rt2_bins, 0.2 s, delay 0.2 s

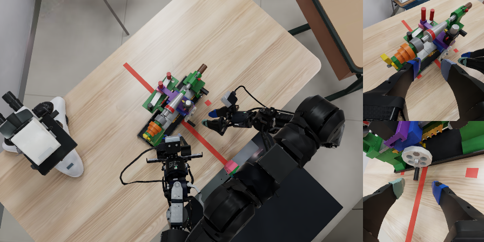R 240 -50 73, 70 54 -46, 22 -78 -58, 45. L 257 97 207, 69 -54 -49, -61 -79 0, 33. Camera 67 239 1402, 17 -16 -97, -69 -72 0

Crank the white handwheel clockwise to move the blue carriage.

0 130 138 121 134 135 125 139 124 144 128 125 123 128 170
